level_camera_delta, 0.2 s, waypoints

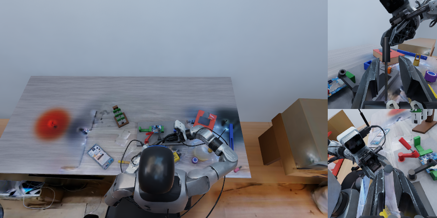R -1 907 339, -94 35 -7, 8 40 91, 11. L -22 934 324, 80 -20 57, 57 -4 -82, 26. Camera 1049, -2 87 50, 100 2 0

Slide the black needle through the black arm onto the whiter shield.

R490492505530497487489 L478505486500499500501
